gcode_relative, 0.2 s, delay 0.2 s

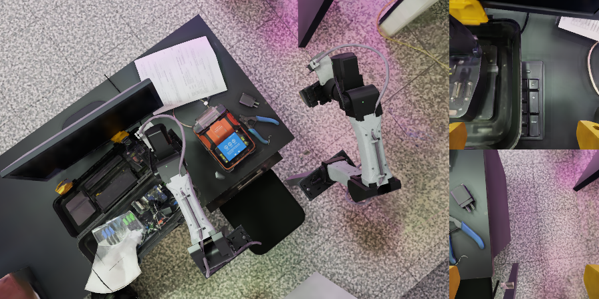R 263 -306 296, 46 -4 -89, -6 -100 1, 82. L 415 189 173, 46 9 -88, 11 -99 -4, 74. Camera 168 108 1429, 9 -7 -99, -59 -81 0

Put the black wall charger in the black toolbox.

T1 G91 G1 X-7.9 Y-14.3 Z-5.1 A0.2 B-0.1 C-1.5 S71.6
T2 G91 G1 X-4.2 Y-29.2 Z-2.6 A-0.2 B-0.5 C0.0 S74.4
